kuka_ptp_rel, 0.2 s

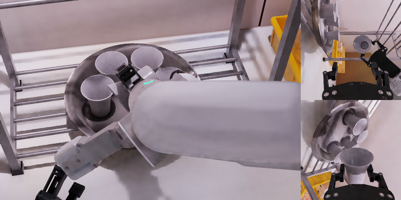R joints 103 13 -99 -88 -14 47 63, 577 11 235, 74 2 -67, 57 51 64, 47. L joints 11 14 -3 -119 -115 29 21, 469 126 182, 82 -57 1, -1 1 100, 69. Camera 116 76 782, 62 -12 -78, -18 -98 0

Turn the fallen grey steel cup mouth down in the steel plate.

R: PTP_REL {A1 2.59, A2 0.04, A3 -3.45, A4 -3.91, A5 -3.39, A6 -1.47, A7 -0.04}
R: GRIP(1.4)
